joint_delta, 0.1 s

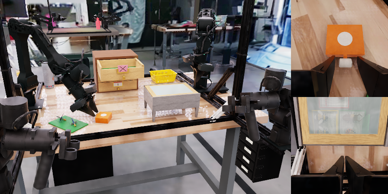R joints 62 86 73 -73 7 64, -226 -311 155, 1 13 -99, 100 -5 0, 0. L joints -38 92 38 -1 -8 -10, -202 162 35, -24 -53 -81, -91 42 -1, 34. Camera -1255 228 503, 90 -26 -36, -27 -96 0

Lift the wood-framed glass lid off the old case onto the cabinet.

L494457545413482506501
